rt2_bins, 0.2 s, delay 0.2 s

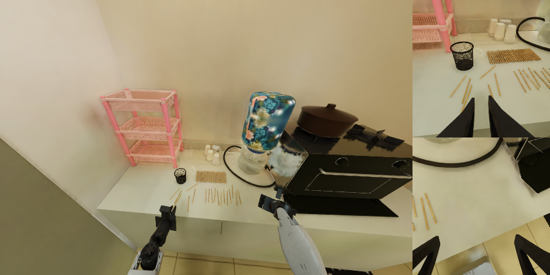R 481 -312 189, 55 -25 -79, -45 -89 -3, 89. L 463 227 176, 95 -16 -28, -16 -99 0, 17. Base. Camera 154 59 853, 83 -1 -56, 0 -100 2

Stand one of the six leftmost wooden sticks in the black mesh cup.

0 128 128 128 128 128 128 3 128 128 128 128 128 128 201 128 128 128
